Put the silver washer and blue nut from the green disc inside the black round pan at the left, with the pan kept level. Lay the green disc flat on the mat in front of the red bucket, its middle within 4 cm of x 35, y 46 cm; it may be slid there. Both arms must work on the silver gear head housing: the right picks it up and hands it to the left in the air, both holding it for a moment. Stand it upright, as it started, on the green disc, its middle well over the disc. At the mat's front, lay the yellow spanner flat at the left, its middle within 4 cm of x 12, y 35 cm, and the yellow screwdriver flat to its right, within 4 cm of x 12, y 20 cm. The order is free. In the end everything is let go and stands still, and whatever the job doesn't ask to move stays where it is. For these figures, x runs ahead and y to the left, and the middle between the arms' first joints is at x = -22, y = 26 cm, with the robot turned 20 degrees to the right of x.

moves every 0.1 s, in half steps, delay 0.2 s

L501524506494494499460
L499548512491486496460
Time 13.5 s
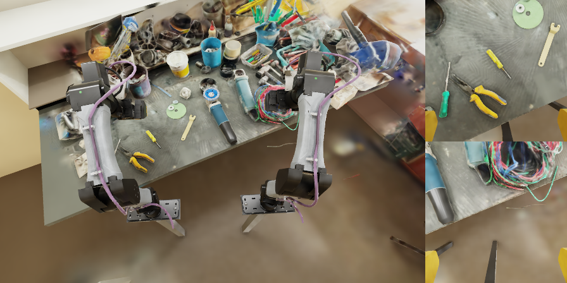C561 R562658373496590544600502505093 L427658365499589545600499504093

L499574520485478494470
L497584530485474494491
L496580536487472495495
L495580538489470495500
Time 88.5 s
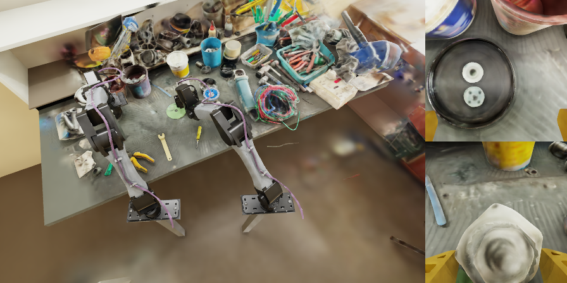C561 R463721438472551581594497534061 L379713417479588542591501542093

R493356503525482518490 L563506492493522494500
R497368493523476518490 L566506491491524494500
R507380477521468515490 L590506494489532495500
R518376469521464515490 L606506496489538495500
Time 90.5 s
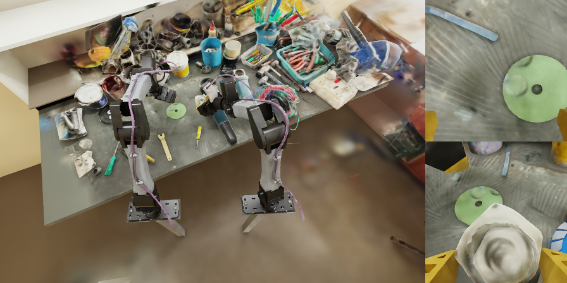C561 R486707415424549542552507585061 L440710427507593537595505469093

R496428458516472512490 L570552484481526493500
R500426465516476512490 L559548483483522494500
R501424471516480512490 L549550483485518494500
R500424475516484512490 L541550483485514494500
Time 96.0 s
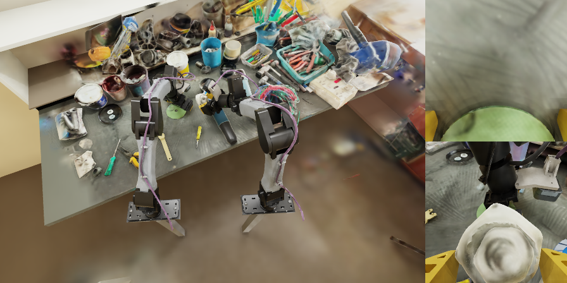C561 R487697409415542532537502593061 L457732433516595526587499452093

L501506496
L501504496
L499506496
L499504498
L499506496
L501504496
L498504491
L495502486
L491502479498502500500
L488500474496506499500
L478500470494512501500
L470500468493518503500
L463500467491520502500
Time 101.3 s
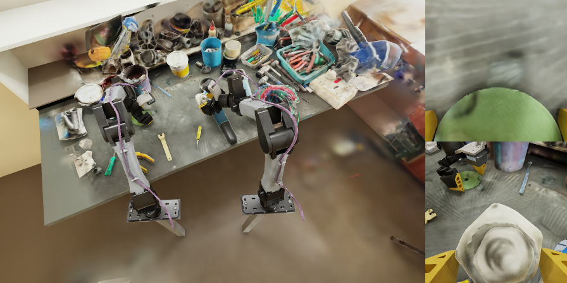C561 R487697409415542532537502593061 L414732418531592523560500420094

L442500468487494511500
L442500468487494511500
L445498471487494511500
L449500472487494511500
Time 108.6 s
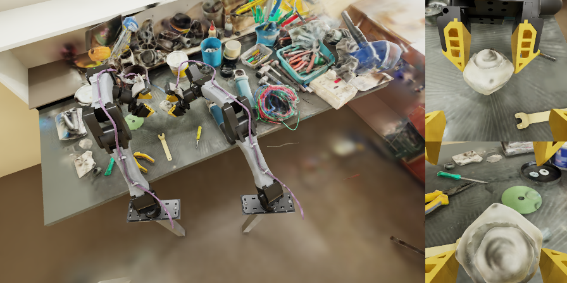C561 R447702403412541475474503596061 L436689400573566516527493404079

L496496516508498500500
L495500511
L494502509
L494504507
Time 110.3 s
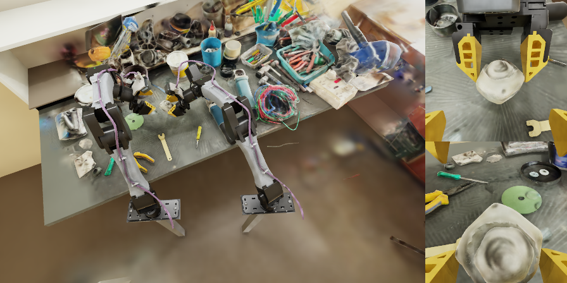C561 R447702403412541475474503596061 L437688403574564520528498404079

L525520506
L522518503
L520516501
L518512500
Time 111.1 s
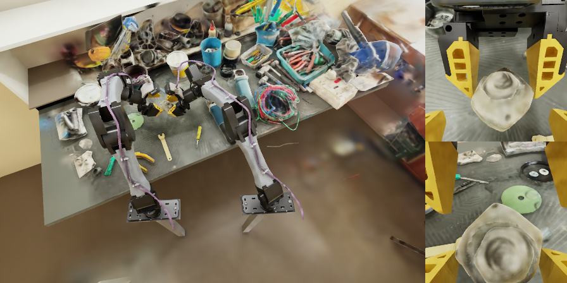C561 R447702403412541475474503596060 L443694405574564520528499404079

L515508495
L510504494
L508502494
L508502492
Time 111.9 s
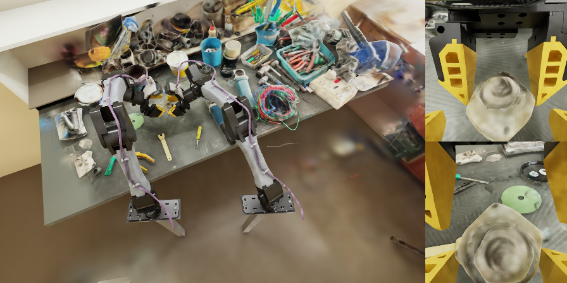C561 R447702403412541475474503596060 L445696405574564520527498404079

L502502500500502500460
L502502499498500500460
L502502499498500500460
L502502499498500500460
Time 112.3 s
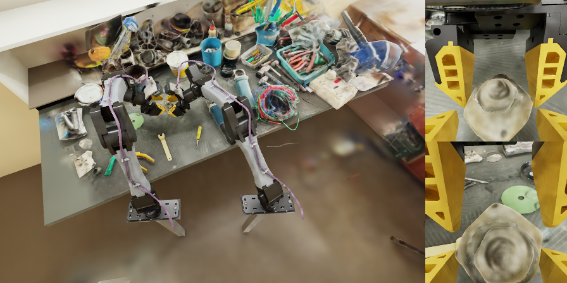C561 R447702403412541475474503596060 L446696405574564520527499404058

hold
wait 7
R500498500500500500519
R500498500500500500519
R500498500500500500517
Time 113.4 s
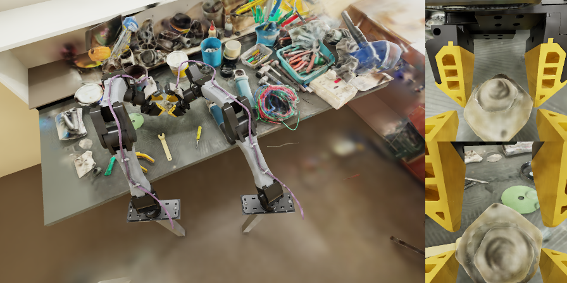C561 R447702403412541475474503596061 L446696405574564520527499404058

R503510497 L496498501
R503514495 L489498502
R503514495 L489498502
R521506499 L491498502
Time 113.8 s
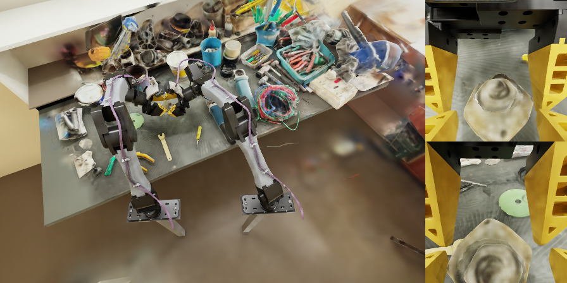C561 R447700404412540476474501597078 L448696404574564518526497404058

R538498503 L495498503
R559488504495502495500 L496498501
R580476509497504495500 L496498501
R596466504497516493500 L496498501
R601456491500526492500 L496498501
R572460484501524494500 L496498501
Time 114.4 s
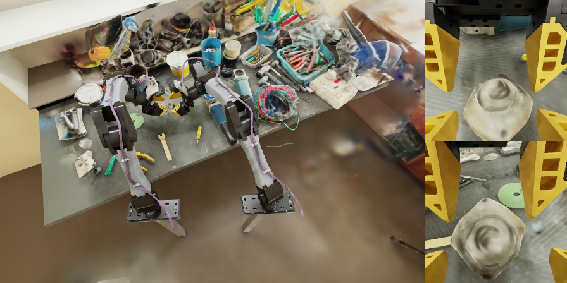C561 R454700406412542477476503597078 L448696404574564518526497404058

R562456498510530494500 L476496496
R566468507510536492500 L459494492
R561490510505532489500 L461494493
R570484518507538489500 L448504496500486500490
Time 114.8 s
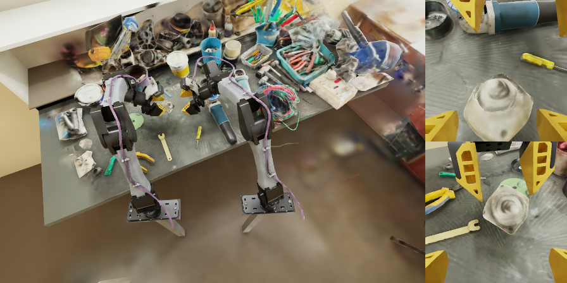C561 R466693402411543486487505599078 L446696404574564519527498404058

R574480519507540487500 L439518498496476499490
R559490510505534489500 L453520497496478499490
R550484514506530491500 L441518505500470500490
R544488514506526491500 L437512514506464501490
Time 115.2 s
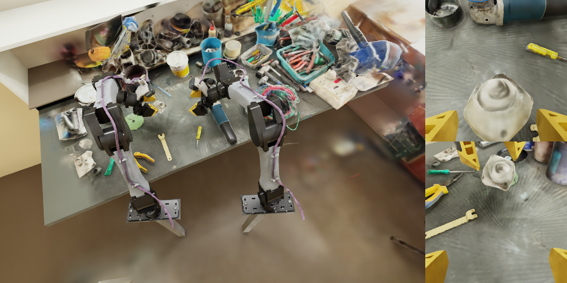C561 R476691401412547500503506600078 L436696403573564524534497406058

R537502511504520491500 L424508517508456502490
R528504513504516493500 L412500523511450505490
R518504512503512495500 L409494528513448505490
R514506510503508495500 L409496530513448505490
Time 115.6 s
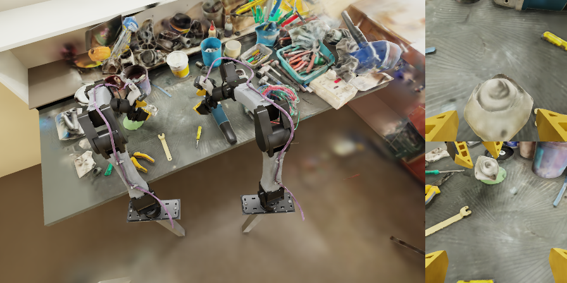C561 R480688402413549508512504599078 L426702402568564535551492414058

R514504510503508495500 L408498532513450507490
R515504508503508495500 L406500531513448507490
R513502507503506497500 L408510532512450509490
R509500504 L417516530514456510490
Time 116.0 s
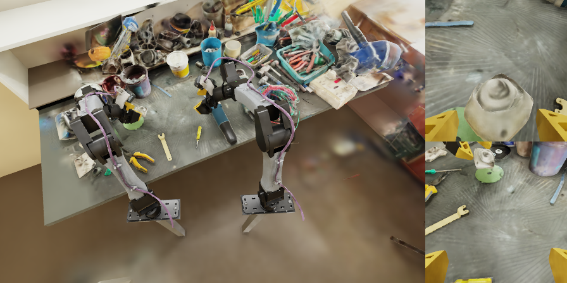C561 R481689402414550510514504599078 L413705403558564550571491430058

R503498505 L435508530514466510490
L452510530516476512490
L464510529516484512490
L471516526514488511490
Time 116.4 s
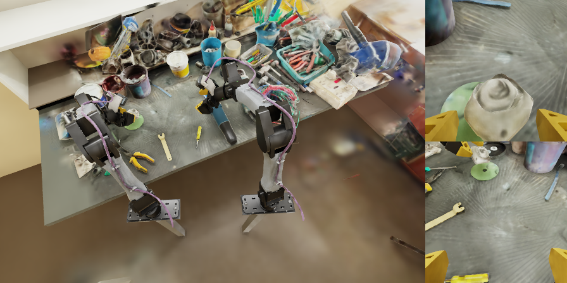C561 R483689403415551513516503599078 L403711404546565560584490446058

L474518523512490511490
L477520521512492509490
L479522518510494509490
L482526516508496508490
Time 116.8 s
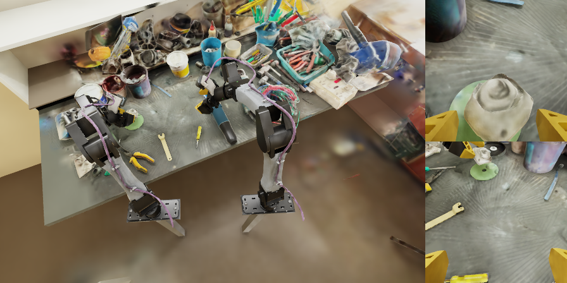C561 R483689403415551513517503599078 L401713405543564564586492450058

L484528517508496508490
L486532515506496508490
L487532513507496506490
L487526513507498506490
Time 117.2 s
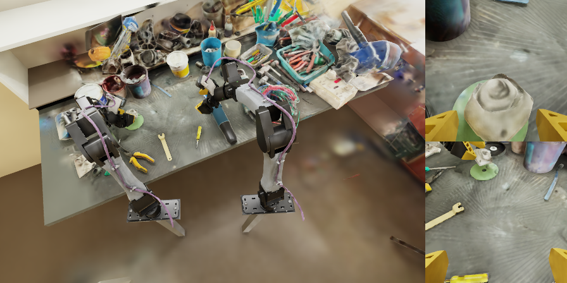C561 R483689403415551513517503599078 L400715406541564565587494451058

L487520513507498506490
L487514513506498508490
L489512514508498508490
L489510514508498508490
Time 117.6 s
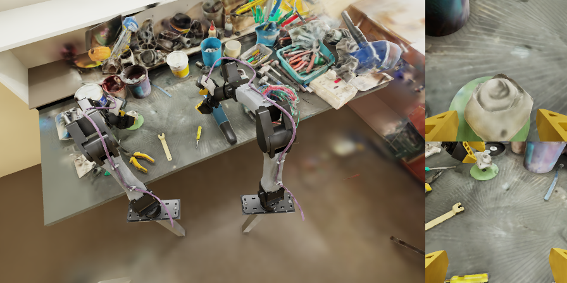C561 R483689403415551513517503599078 L400717405541564565587493451058

L489510514507498506490
L489506512505498505490
L491500510505498505490
L494496507
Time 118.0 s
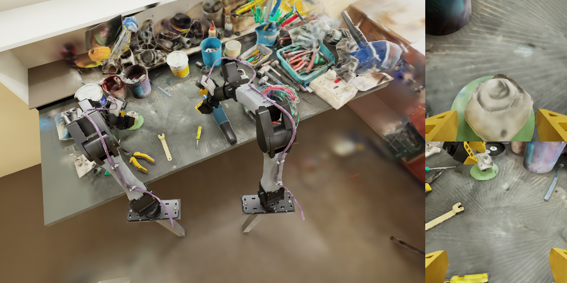C561 R483689403415551513517503599078 L399719406540564566587495451058

L499496504
L501496502
hold
L502496500
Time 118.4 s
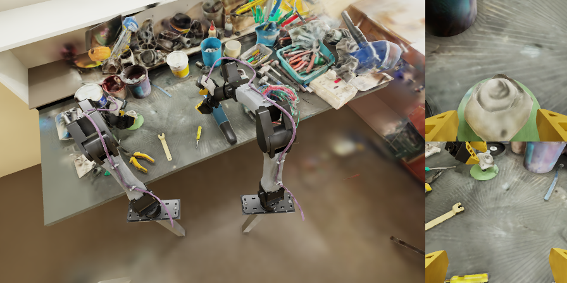C561 R483689403415551513517503599078 L398719407538563567588498452058

L502496499
L502496500
L502496500
L502496500
L502496500
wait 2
L500502498
L500508498
L500514498
L500520500
L498522501
L498524501
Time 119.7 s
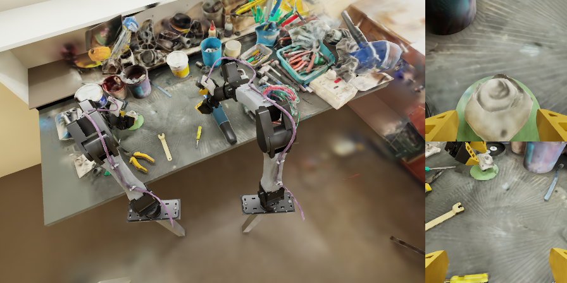C561 R483689403415551513517503599078 L398720407538563567588497452058

L500526502
L500530500
L500530500
L500528500
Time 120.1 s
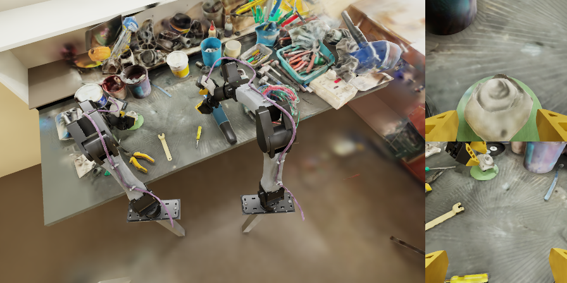C561 R483689403415551513516503599078 L398720407538563568588499452058

L500524500
L500524500
L500522500
L500522500
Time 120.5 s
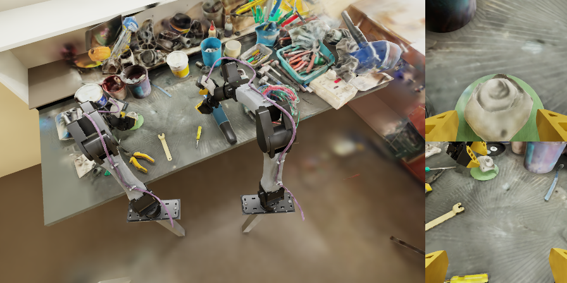C561 R483689403415551513516503599078 L398721407538563568588499452058

L500520500499502498522
L500518500499502498522
L500516500499500498519
L503512497
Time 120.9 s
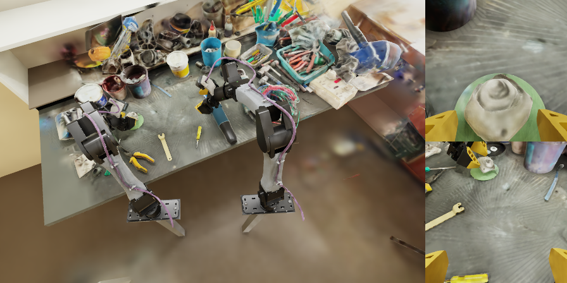C561 R483689403415551513516503599078 L398722407538563568588499452069

L500498490
L496482481
L492468473
L489454467
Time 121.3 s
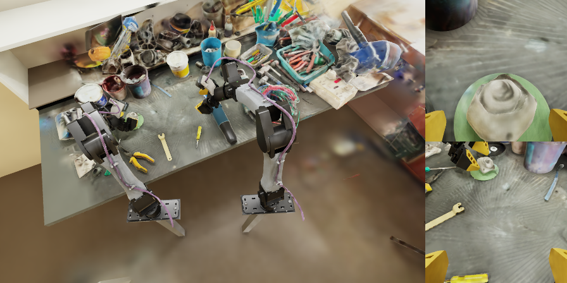C561 R483689403415551513516503599078 L398723408538563568588499452079

L487424460
L485394458
L481368457
L482362455
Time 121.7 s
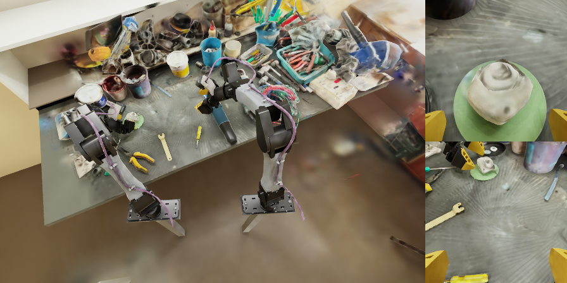C561 R483689403415551513516503599078 L396722403538564567588496453079

L492382455
L502406455497504497500
L513438464495506495500
L515456473497504495500
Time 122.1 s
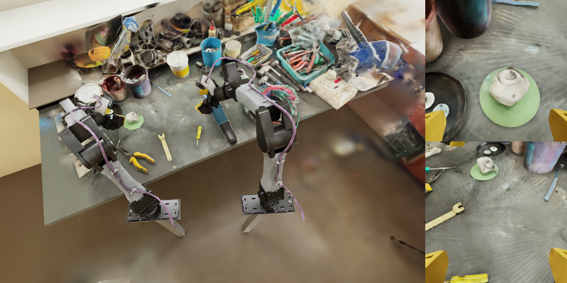C561 R483689403415551513516503599078 L390705399536562570589501454079

L515464479
L512464484
L510464486
L510464486
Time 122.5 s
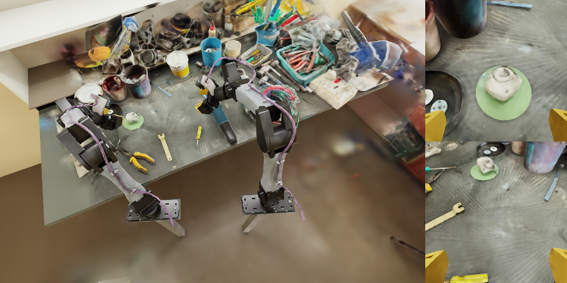C561 R483689403415551513516503599078 L390703397538563568588498452079

L507466487
L506474493
L503488497
hold
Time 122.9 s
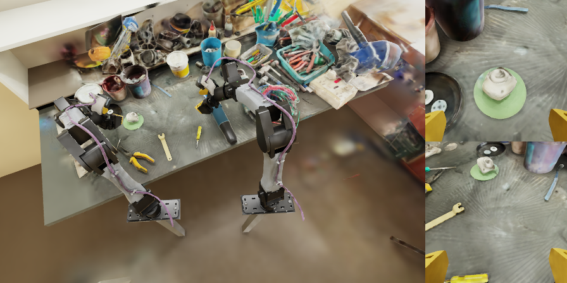C561 R483689403415551513516503599078 L391700396538562568588499452079

hold
hold
hold
L498502501
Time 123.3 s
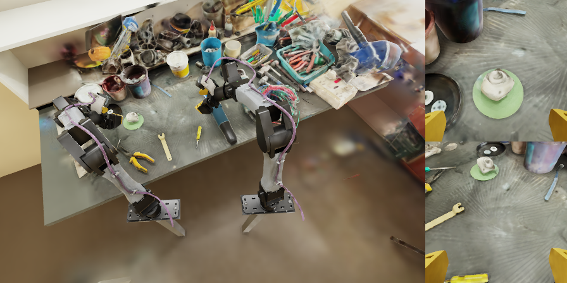C561 R483689403415551513516503599078 L392698395539562568588498452079

hold
hold
hold
hold
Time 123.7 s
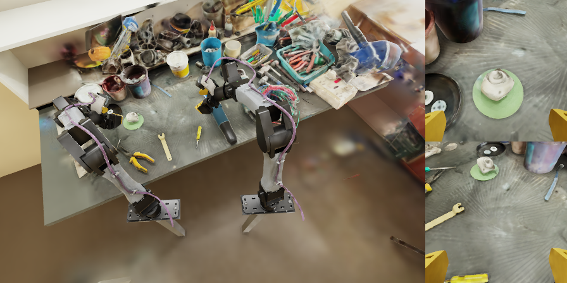C561 R483689403415551513516503599078 L392698395539562568588498452079

hold
hold
hold
hold
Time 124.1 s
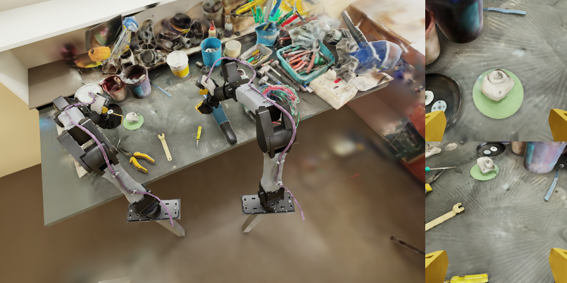C561 R483689403415551513516503599078 L392698395539562568588498452079

hold
hold
hold
hold
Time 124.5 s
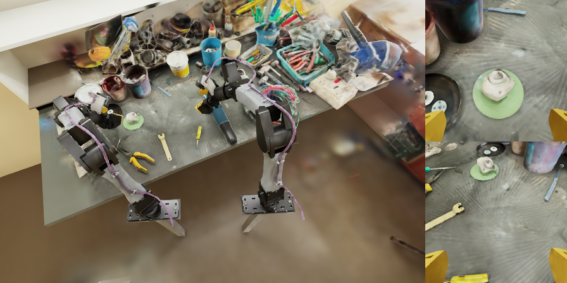C561 R483689403415551513516503599078 L392698395539562568588498452079

done
